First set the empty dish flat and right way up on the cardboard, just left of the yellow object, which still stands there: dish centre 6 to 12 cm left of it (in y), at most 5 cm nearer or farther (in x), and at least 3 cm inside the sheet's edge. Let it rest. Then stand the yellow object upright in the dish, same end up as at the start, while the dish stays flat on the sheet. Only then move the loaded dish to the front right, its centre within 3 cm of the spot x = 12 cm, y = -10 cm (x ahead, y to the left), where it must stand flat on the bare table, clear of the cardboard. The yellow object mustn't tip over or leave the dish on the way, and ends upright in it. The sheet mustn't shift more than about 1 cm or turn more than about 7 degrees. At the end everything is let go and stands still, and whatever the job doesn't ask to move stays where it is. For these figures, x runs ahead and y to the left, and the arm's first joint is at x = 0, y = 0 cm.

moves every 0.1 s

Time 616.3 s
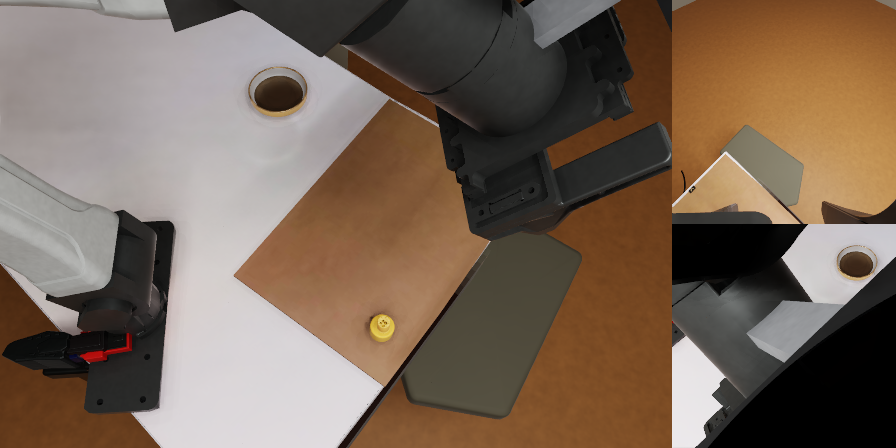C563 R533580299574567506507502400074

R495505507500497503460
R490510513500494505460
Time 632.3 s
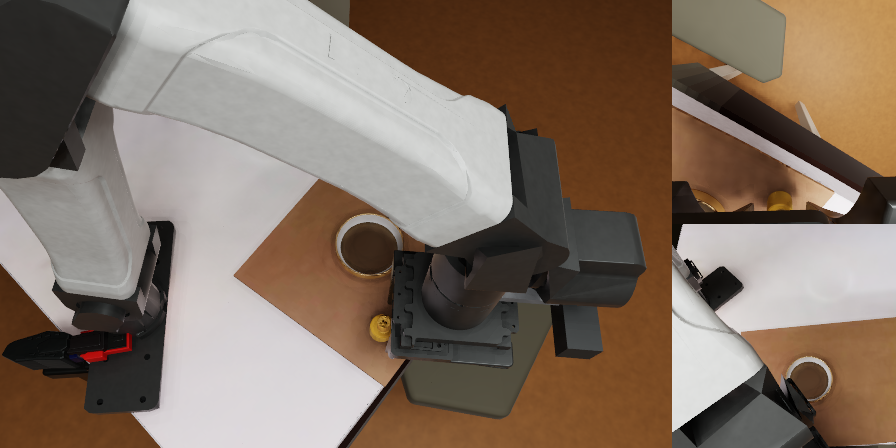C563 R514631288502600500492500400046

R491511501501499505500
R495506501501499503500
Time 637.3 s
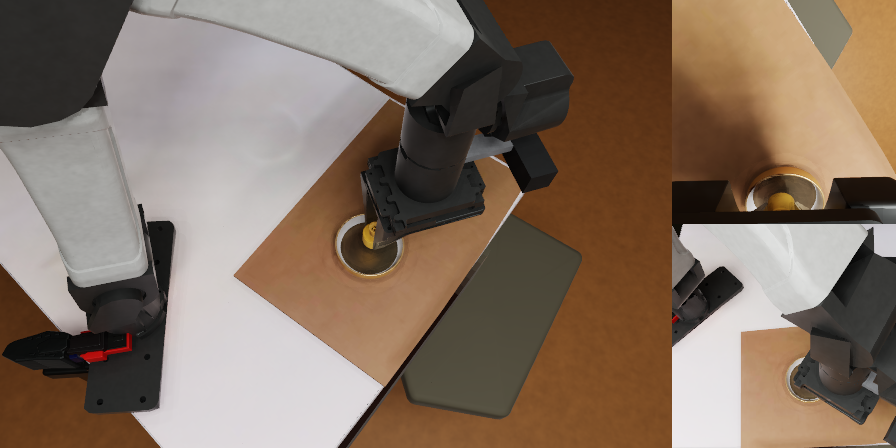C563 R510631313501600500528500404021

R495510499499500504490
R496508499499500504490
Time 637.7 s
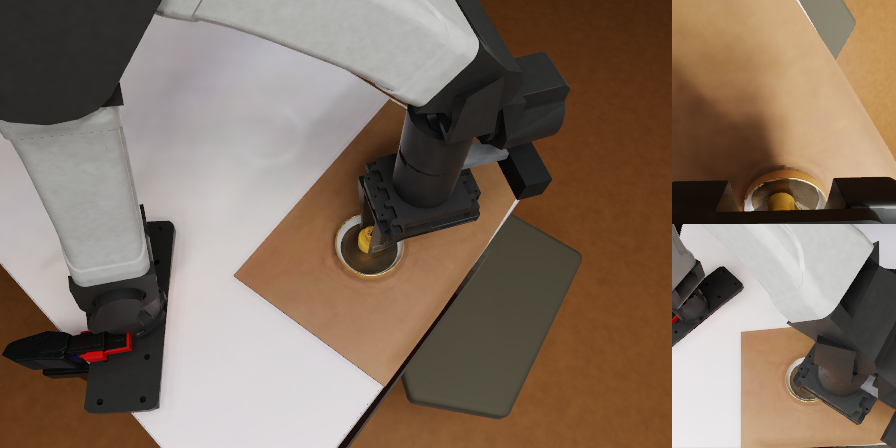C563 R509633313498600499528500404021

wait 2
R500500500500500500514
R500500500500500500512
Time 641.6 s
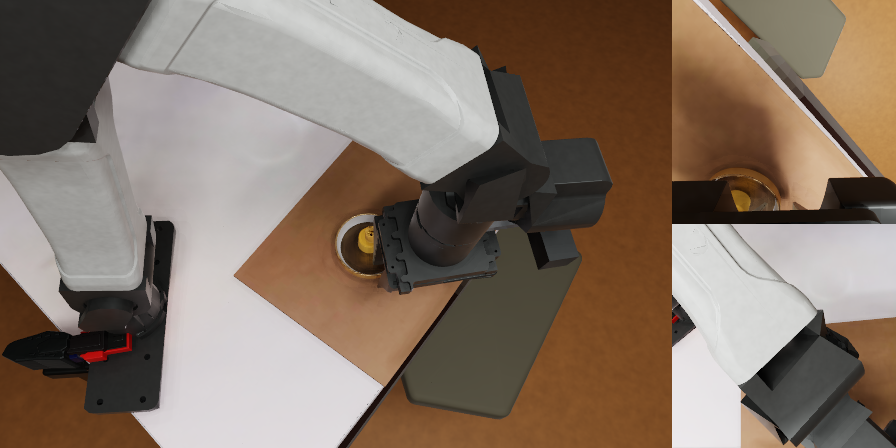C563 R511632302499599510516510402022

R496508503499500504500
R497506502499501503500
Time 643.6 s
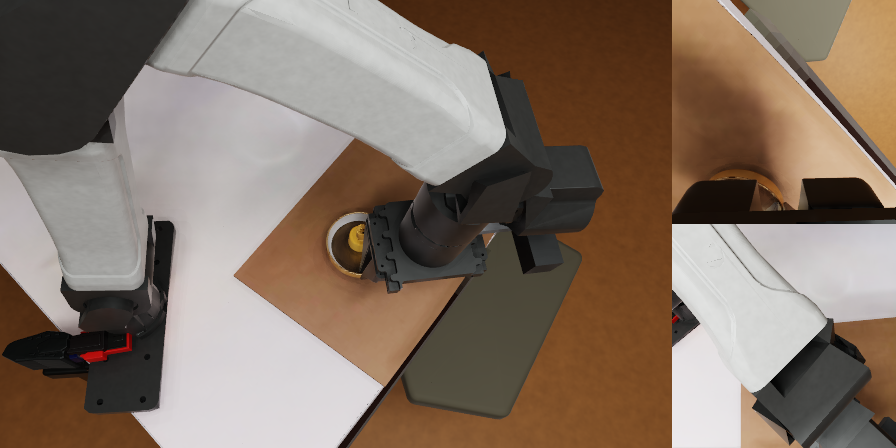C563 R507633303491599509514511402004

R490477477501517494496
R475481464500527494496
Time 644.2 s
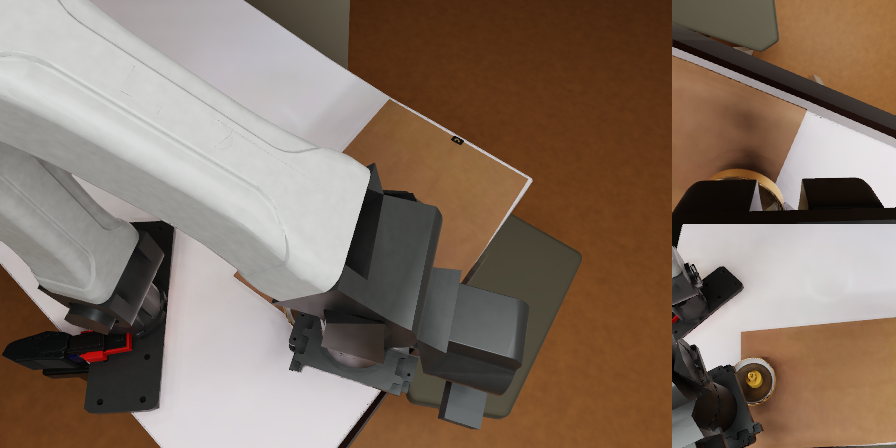C563 R494629286500599511471510405004

R457494457499535498496
R457495458499534499496
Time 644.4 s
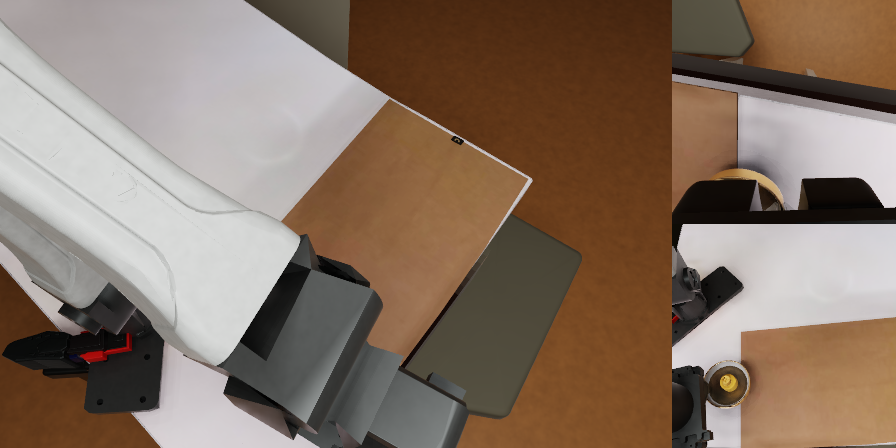C563 R485628276503599510446510417004

R457496458499532499496
R464503467499522499496
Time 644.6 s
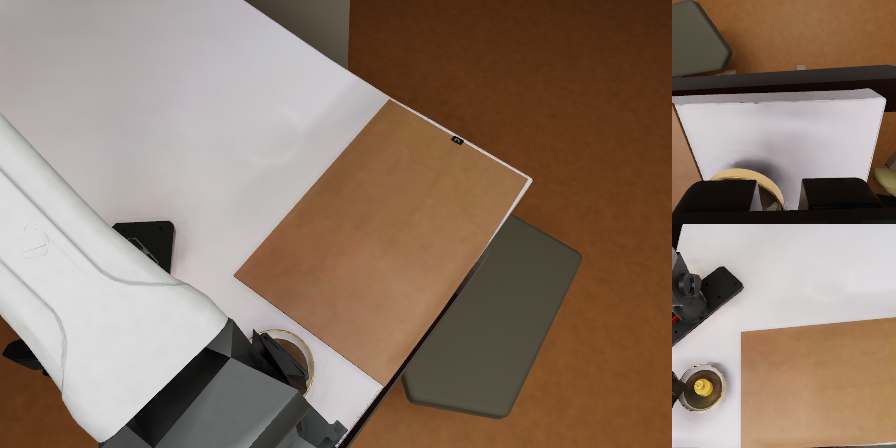C563 R478628269505599510430510430004

R471510475499513499496
R483513488499504499496
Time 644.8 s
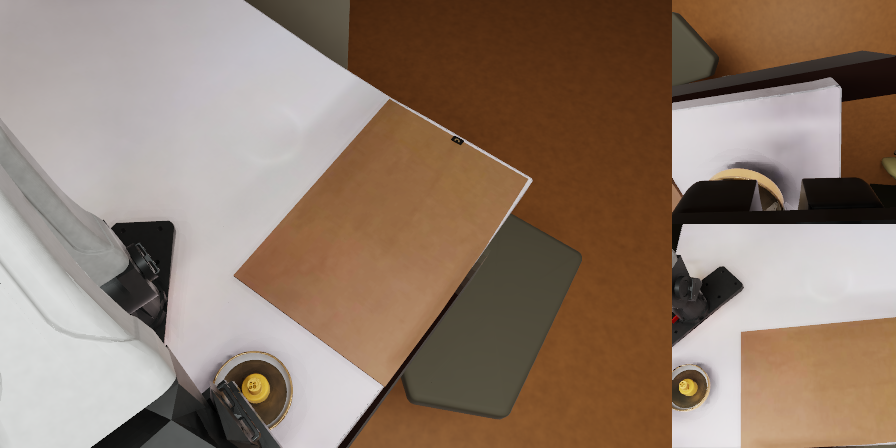C563 R474630266505599509424510436004

R492514493
R496511499
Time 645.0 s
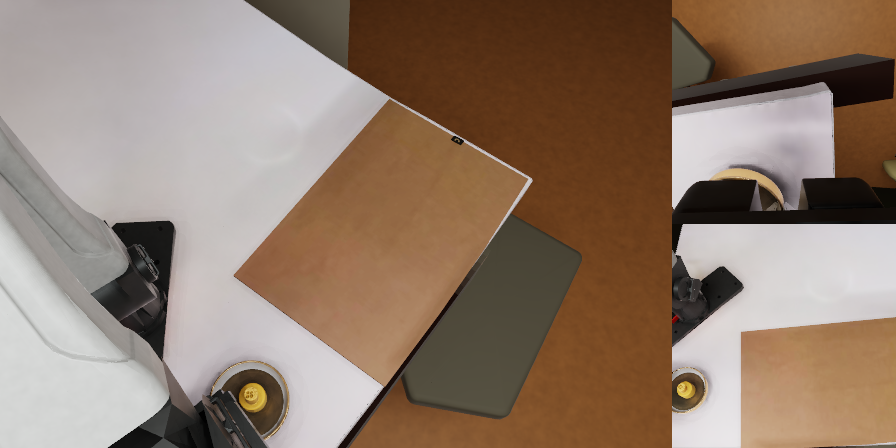C563 R473633265506599509424510436004

R496507500
R497503499
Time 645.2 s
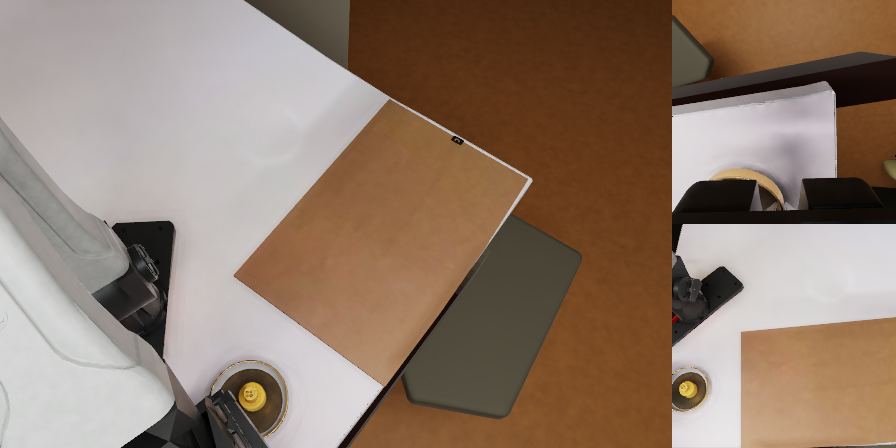C563 R473634266505599509424510436004

R497501498
R497500498
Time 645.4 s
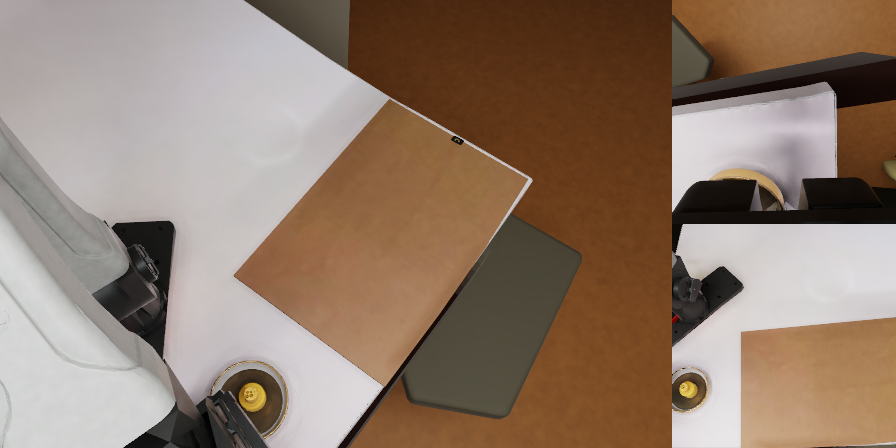C563 R473634265505599509424510436004

R497500499
R498500498
R498500498
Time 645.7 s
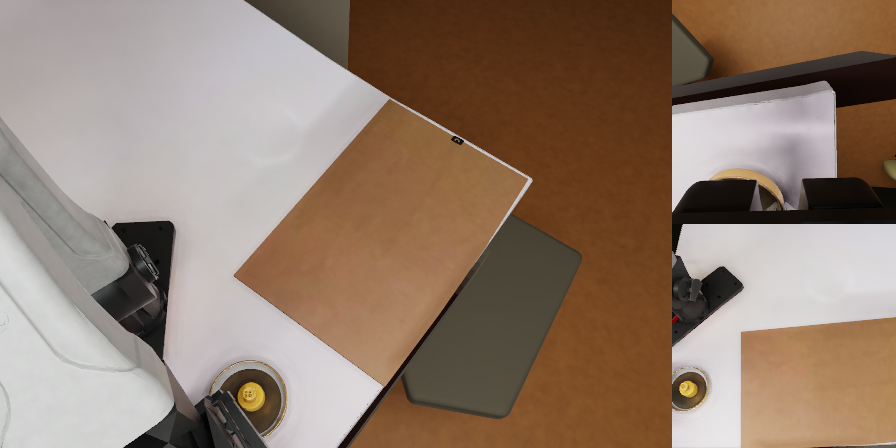C563 R472634265505599509424510436004

R498499498
hold
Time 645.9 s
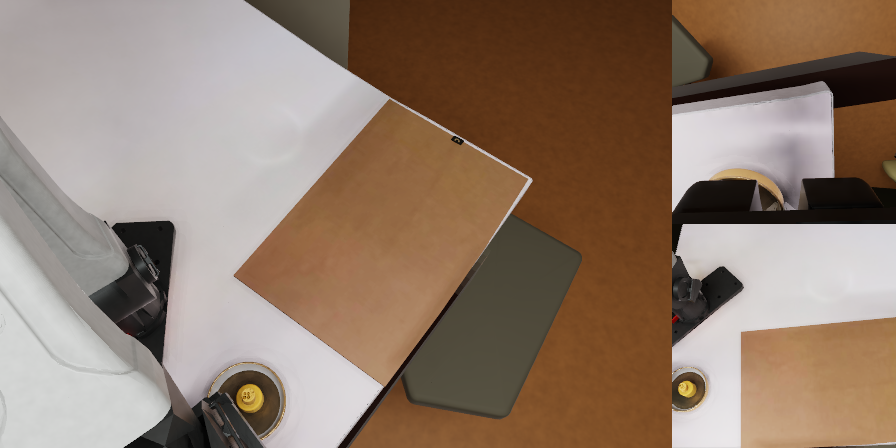C563 R472634265505599509424510435004

hold
hold
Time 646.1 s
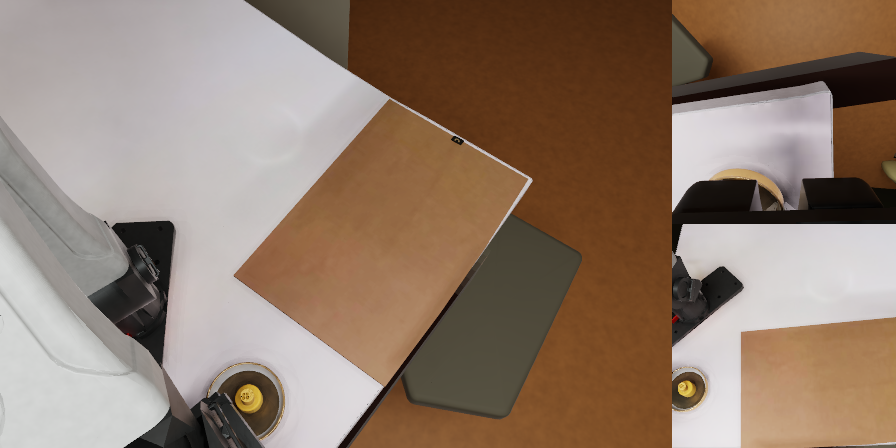C563 R472634265505599509425510435004

hold
R501499500499500499516
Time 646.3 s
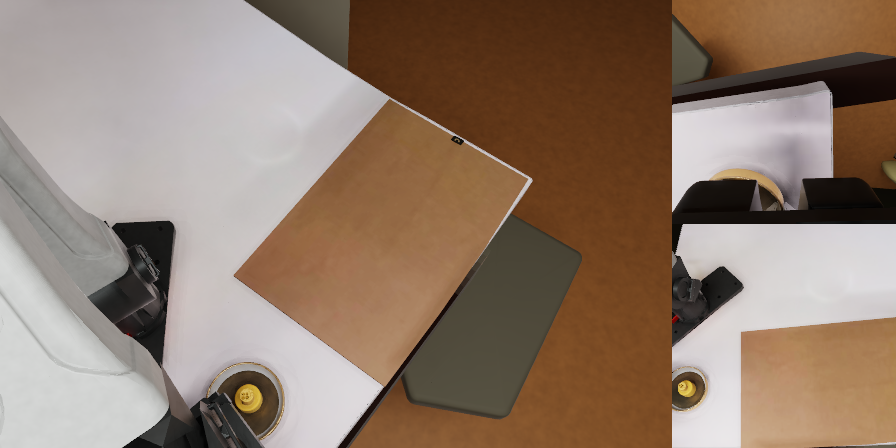C563 R472634265505599509425510435005

R501498500499500499516
R500490499500500499515
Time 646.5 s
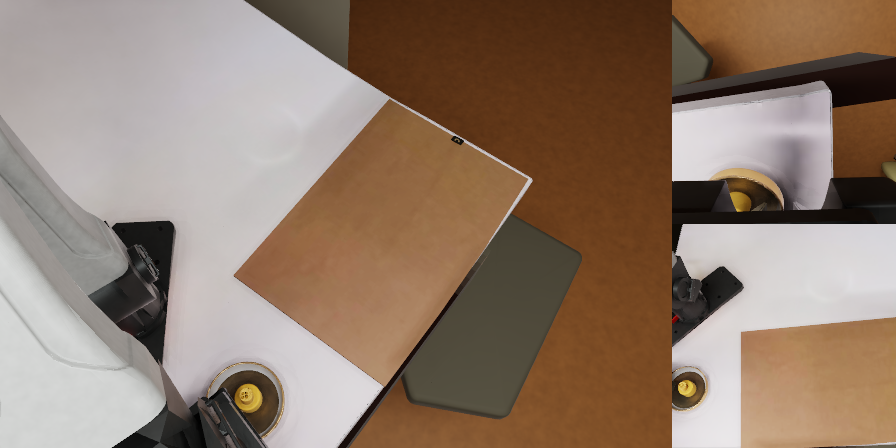C563 R472634265506599508425510435022

R500482499
R500466496
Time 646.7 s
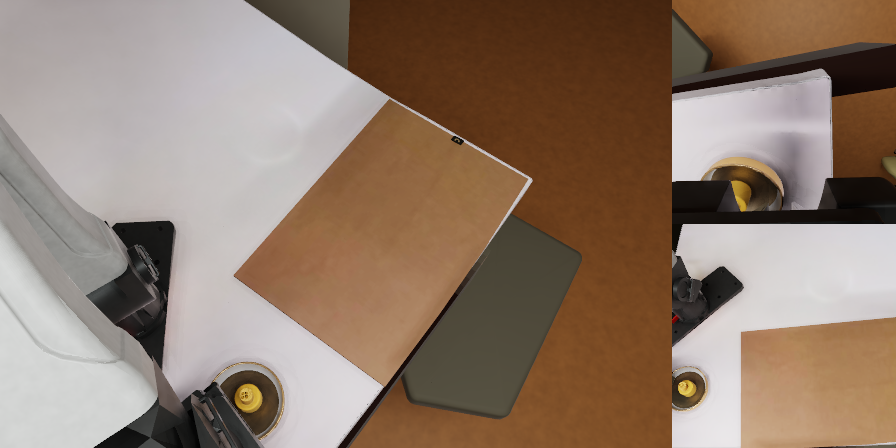C563 R470632267504599511424510435020

R504451489497500498500
R507453484495500496500
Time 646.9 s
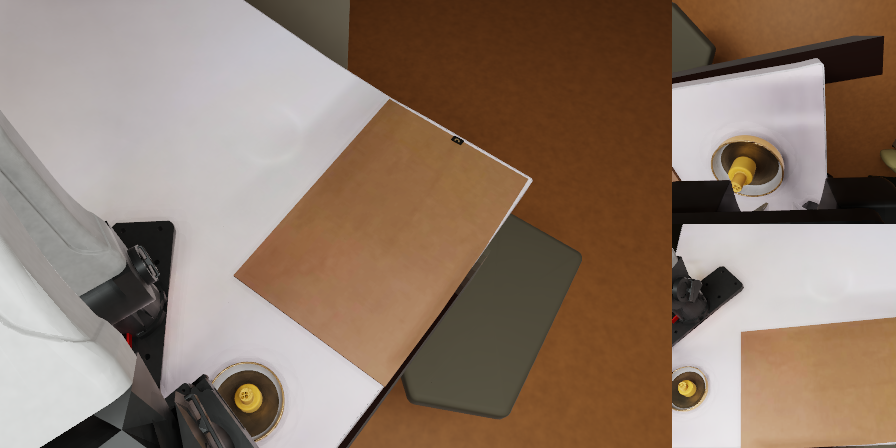C563 R470624267504599511424510436020

R507462485495499496500
R504478490497499498500
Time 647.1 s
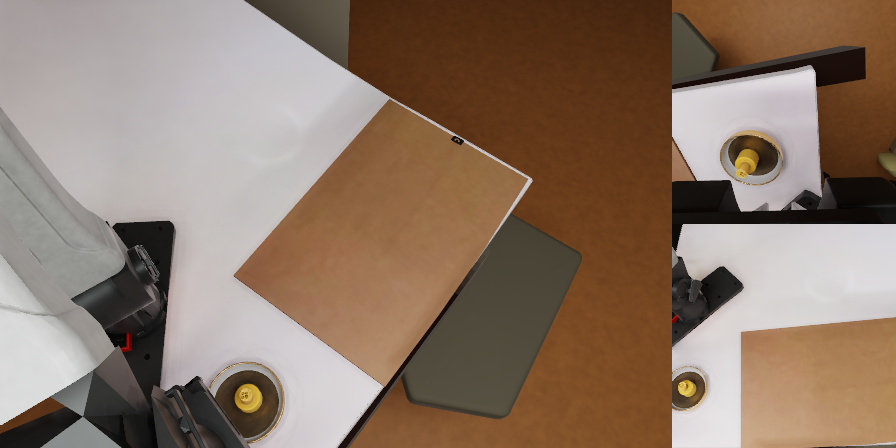C563 R470619265505599510424510435020

R504487493
R504491494
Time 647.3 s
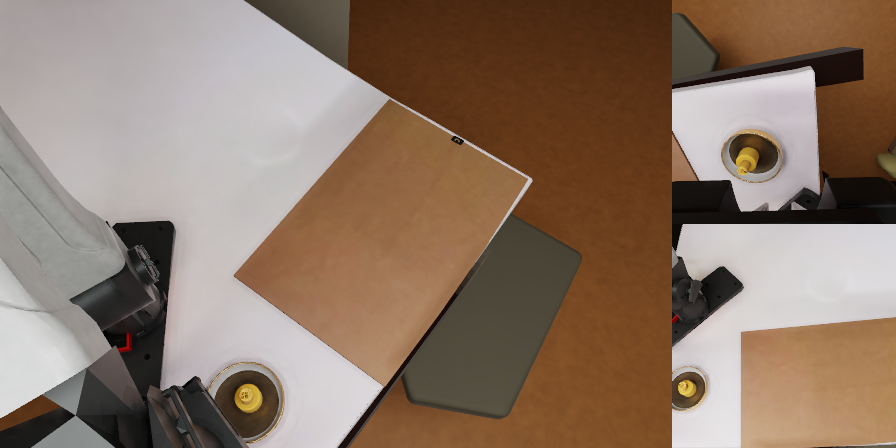C563 R470619265505599509425510435020

R504492494
R504492494
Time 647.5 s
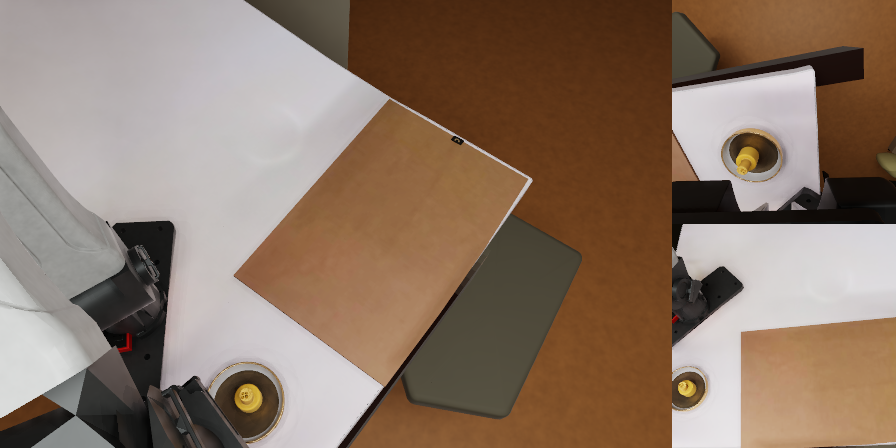C563 R470619265505599510425510435020

R504492494
R504494495
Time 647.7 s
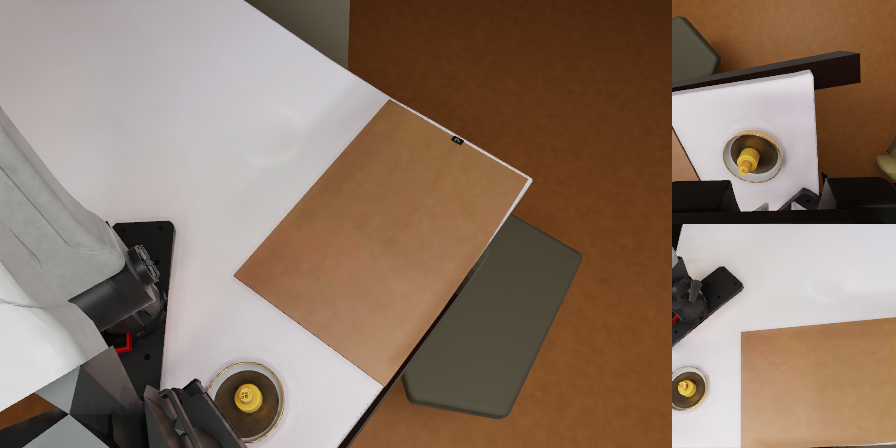C563 R471617264506599508425510435020

R502497497
hold
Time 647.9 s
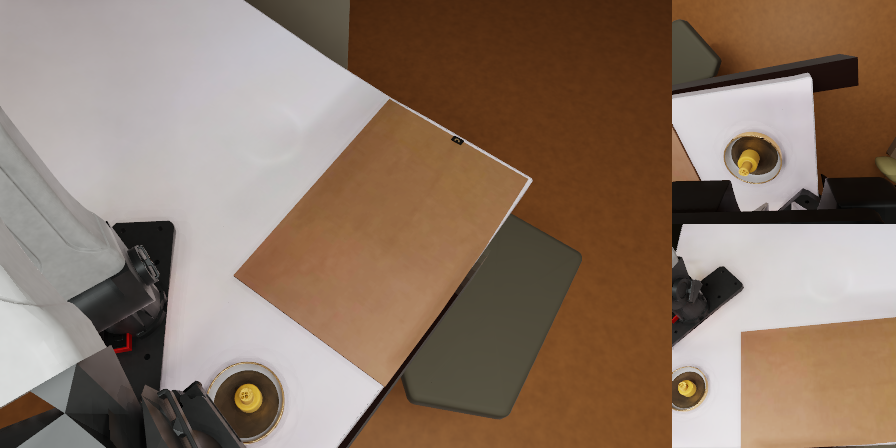C563 R471617263506599508425510435020

hold
hold
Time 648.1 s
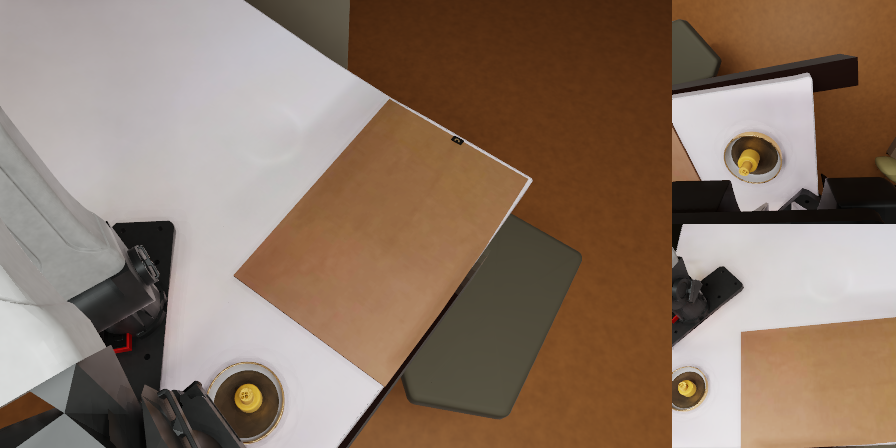C563 R471617263506599508425510435020

hold
hold
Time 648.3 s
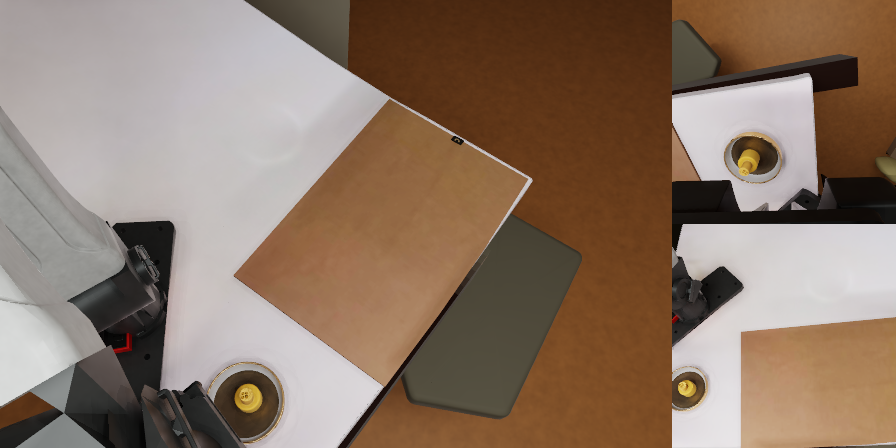C563 R471617263506599508425510435020

hold
hold
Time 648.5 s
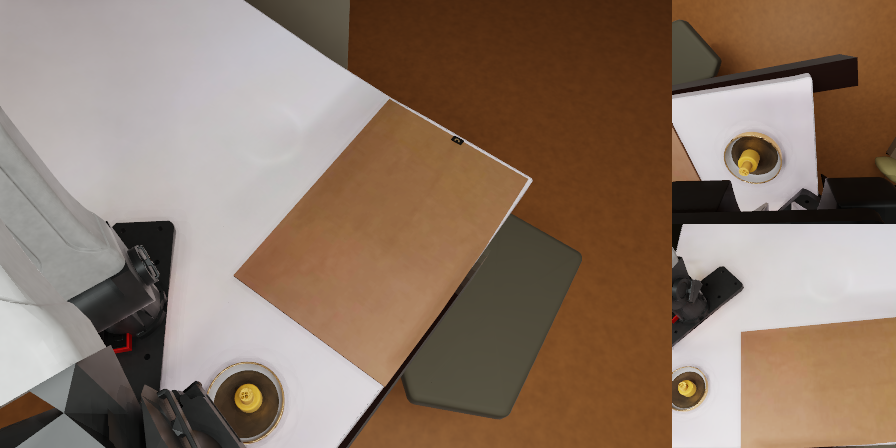C563 R471617263506600508425510435020

hold
hold
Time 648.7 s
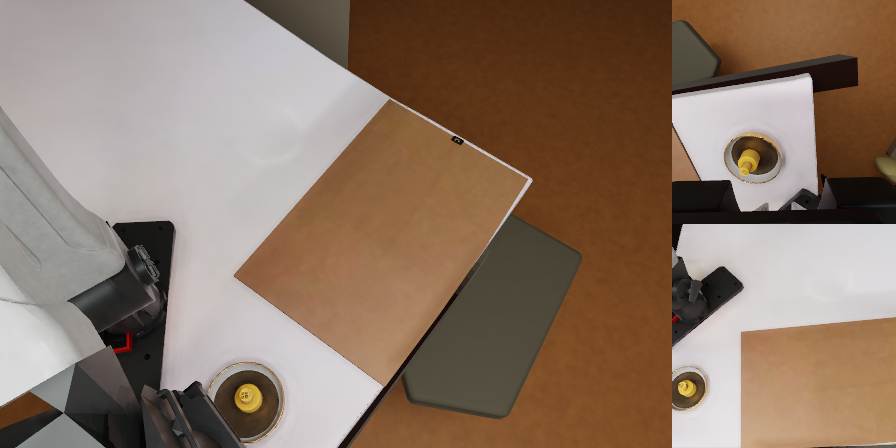C563 R471617263506600508425510435020

hold
hold
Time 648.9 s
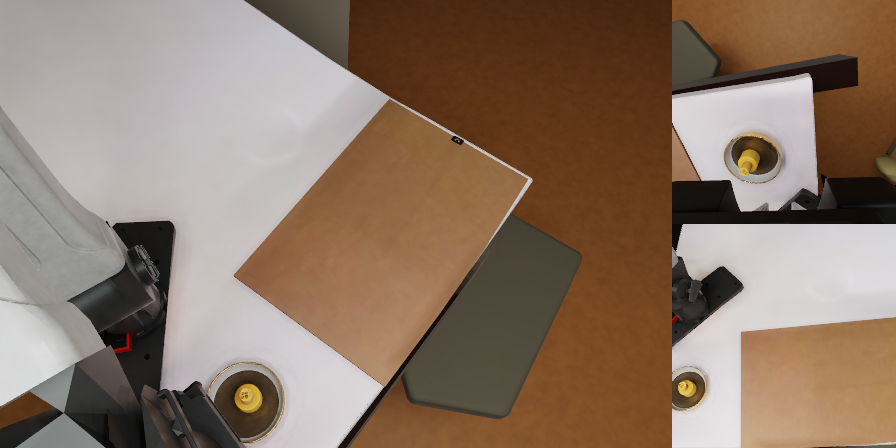C563 R471617263506600508425510435020

hold
hold
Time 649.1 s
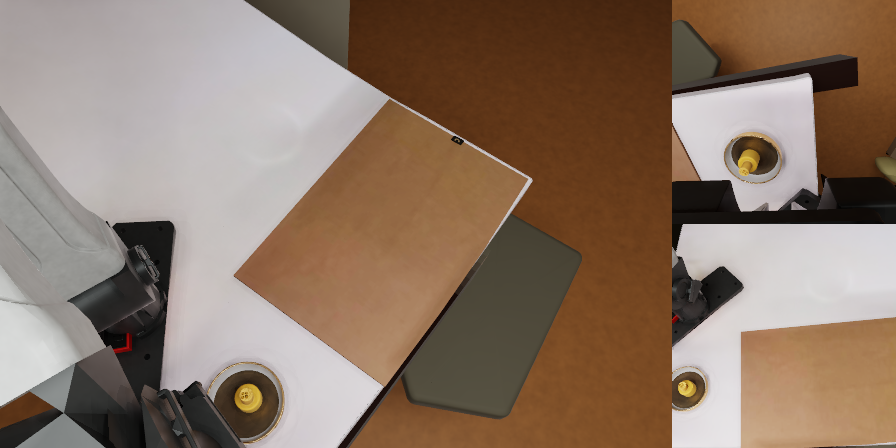C563 R471617263506600508425510435020

done
